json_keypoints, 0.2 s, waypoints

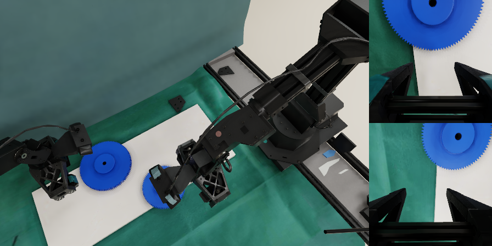R -4 -135 99, 0 14 -99, 100 1 0, 56. L 192 137 76, 0 -13 -99, -100 1 0, 56. Camera -116 -33 699, 40 -24 -88, -52 -86 0
{"right": {"points": [-3.5, -151.4, 218.3, -42.1, -135.3, 99.5, 34.3, -134.2, 99.4]}, "left": {"points": [192.6, 152.2, 194.8, 154.2, 137.4, 75.8, 230.6, 136.4, 75.8]}}

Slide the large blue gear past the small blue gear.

{"right": {"points": [-3.9, -151.1, 218.0, -42.5, -135.0, 99.2, 33.9, -133.7, 99.1]}, "left": {"points": [194.9, 154.5, 158.8, 156.3, 140.0, 39.8, 232.7, 139.1, 39.7]}}
